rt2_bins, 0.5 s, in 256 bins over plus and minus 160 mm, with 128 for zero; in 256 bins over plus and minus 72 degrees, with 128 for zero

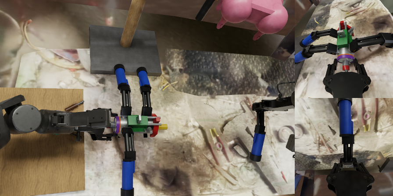R 409 -385 142, 28 0 -96, 7 100 2, 31. L 396 74 37, 12 -87 -48, -96 1 -27, 51. Camera 154 193 707, 43 -30 -85, -11 -95 28

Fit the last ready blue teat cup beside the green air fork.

0 115 230 132 129 146 130 255 128 128 128 128 128 128 220
